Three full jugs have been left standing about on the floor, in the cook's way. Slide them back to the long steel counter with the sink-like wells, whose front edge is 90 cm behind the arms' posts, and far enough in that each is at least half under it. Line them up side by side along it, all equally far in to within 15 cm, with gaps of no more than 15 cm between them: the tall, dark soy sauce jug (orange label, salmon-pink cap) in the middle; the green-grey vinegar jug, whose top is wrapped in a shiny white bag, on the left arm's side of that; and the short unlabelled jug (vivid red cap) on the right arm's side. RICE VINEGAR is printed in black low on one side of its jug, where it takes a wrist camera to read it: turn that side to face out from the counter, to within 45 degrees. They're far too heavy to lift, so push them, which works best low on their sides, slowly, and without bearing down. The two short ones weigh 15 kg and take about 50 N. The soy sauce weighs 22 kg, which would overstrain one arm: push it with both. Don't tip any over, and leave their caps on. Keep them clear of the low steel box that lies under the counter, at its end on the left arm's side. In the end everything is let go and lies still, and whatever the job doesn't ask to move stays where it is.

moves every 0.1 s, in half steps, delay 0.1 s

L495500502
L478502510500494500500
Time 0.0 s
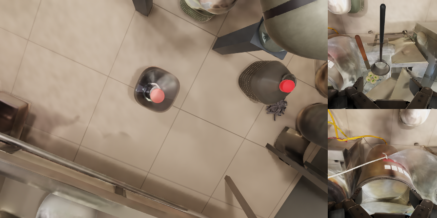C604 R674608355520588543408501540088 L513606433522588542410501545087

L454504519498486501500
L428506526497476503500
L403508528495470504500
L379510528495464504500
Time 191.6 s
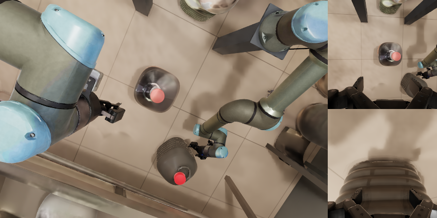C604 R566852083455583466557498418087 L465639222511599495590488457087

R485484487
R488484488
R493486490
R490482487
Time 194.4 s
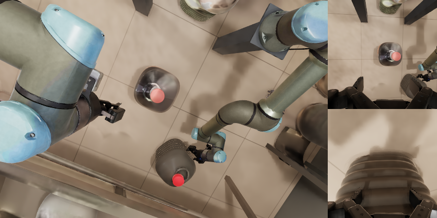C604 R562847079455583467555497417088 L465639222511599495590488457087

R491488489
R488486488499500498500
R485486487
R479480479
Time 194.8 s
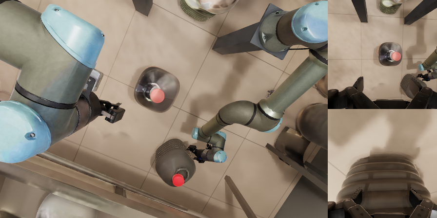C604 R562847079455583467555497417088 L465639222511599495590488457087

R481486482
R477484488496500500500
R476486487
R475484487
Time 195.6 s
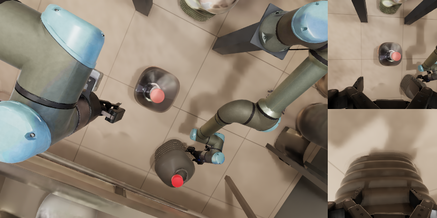C604 R561847077458584467556495417087 L465639222511599495590488457087

R472476482
R473480484496502500500
R469474481
R476482487
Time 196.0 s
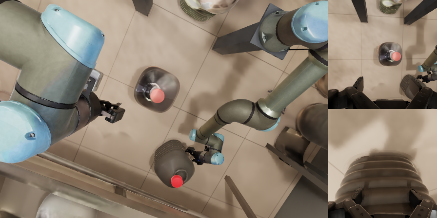C604 R560846076459585466556495417088 L465639222511599495590488457087

R475480487
R474480486
R500500500500500500500
R500500500
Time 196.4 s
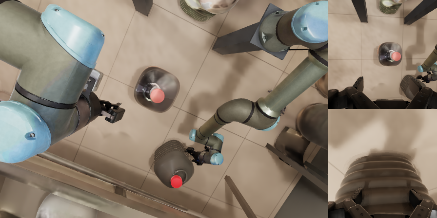C604 R560846076458584466556494417087 L465639222511599495590488457087

R505504502
R503502503
R503502503
R494490496498500501500
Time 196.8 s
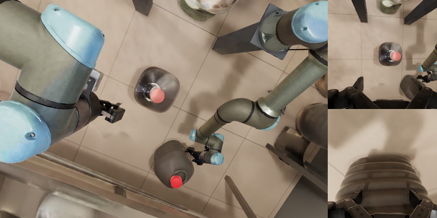C604 R560847077459585466556495417087 L465639222511599495590488457087

R485472482
R484472483
R488482488
R489486490
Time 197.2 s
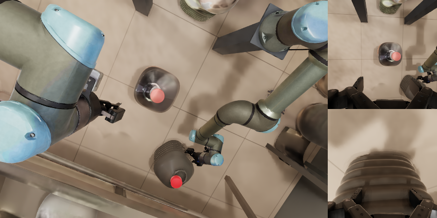C604 R559844075458584466556494417088 L465639222511599495590488457087

R488482488
R485480487
R483480486
R482480484
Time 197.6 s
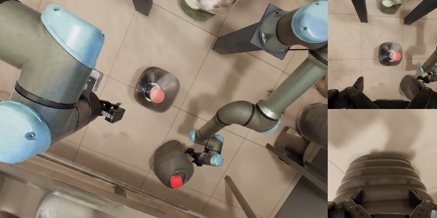C604 R559844075459585467556495417088 L465639222511599495590488457087

R479478483
R483480486
R480478485
R482482484
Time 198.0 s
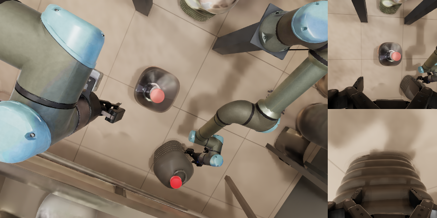C604 R559845075459585467556495417088 L465639222511599495590488457087

R479480483
R500500500500500500500
R500500500500500500500
R503508507
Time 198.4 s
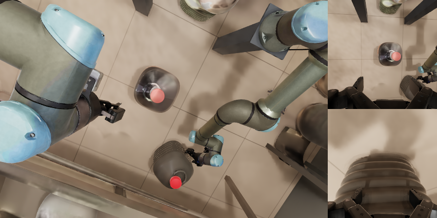C604 R559845075459585467556495417087 L465639222511599495590488457087

R503508507
R502504504
hold
R498496496
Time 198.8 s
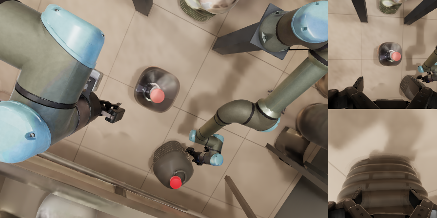C604 R560846076459585467556495417087 L465639222511599495590488457087

hold
hold
R499506507
R495522528503504501500
R491540559505508502500
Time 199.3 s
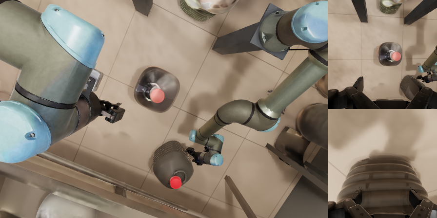C604 R560847077459586468556496417087 L465639222511599495590488457087

R487558593508512503500
R490572628512512501500
R488568648512514501500
R494564667514516502500
